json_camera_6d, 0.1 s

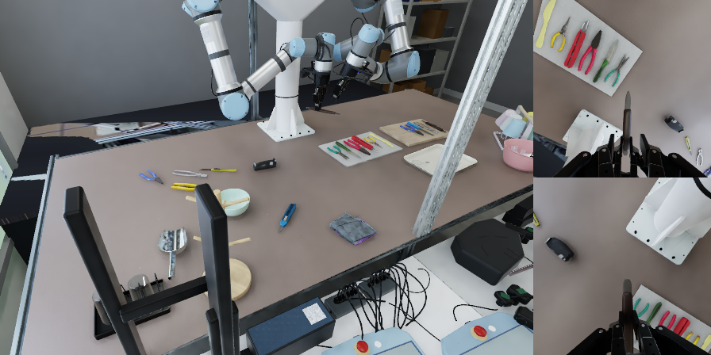R 249 -340 1466, -3 85 53, 49 -45 75, 18. L 319 -369 1402, -30 68 67, -48 49 -72, 42. Camera 789, 0 -83 -56
{"right": {"position": [0.249, -0.340, 1.466], "rotation": [-0.873, -0.278, 0.400, 0.486, -0.452, 0.748], "gripper": 0.018}, "left": {"position": [0.319, -0.369, 1.402], "rotation": [0.823, 0.537, -0.186, -0.485, 0.493, -0.723], "gripper": 0.042}}

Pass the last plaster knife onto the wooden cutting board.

{"right": {"position": [0.249, -0.340, 1.466], "rotation": [-0.873, -0.279, 0.400, 0.486, -0.452, 0.748], "gripper": 0.000}, "left": {"position": [0.316, -0.371, 1.401], "rotation": [0.823, 0.537, -0.186, -0.484, 0.491, -0.725], "gripper": 0.042}}
